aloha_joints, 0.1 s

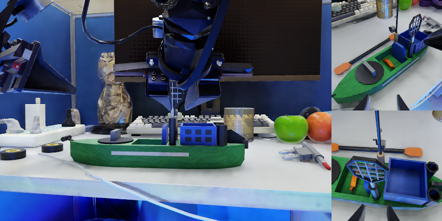R joints 54 96 56 -5 40 33, 340 -35 103, 81 4 -58, 5 -100 -1, 22. L joints -18 71 24 25 28 13, 317 127 128, 64 -68 -34, -73 -69 1, 26. Camera -33 -16 111, 100 0 -4, 0 -100 0
[-0.306, 1.231, 0.427, 0.430, 0.484, 0.223, 0.30, 0.937, 1.683, 0.985, -0.090, 0.704, 0.584, 0.25]

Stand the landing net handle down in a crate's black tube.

[-0.306, 1.231, 0.427, 0.430, 0.484, 0.223, 0.30, 0.961, 1.717, 1.041, -0.168, 0.762, 0.651, 0.25]
